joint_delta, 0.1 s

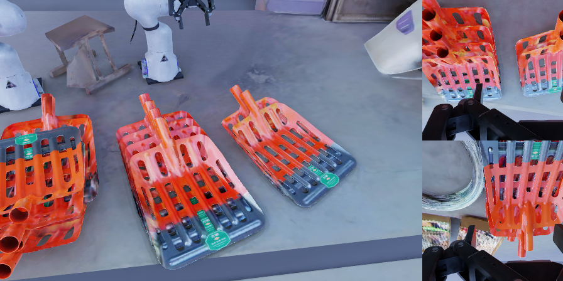R joints -4 -64 -7 -160 -3 126 -9, 346 -362 398, 49 -2 -87, 0 100 -2, 88. L joints 0 -63 6 -163 4 125 2, 342 338 371, 44 0 -90, 1 100 0, 88. Camera 1268 -22 809, -65 31 -69, 40 92 4

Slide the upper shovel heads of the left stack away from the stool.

L463565412452455560400488
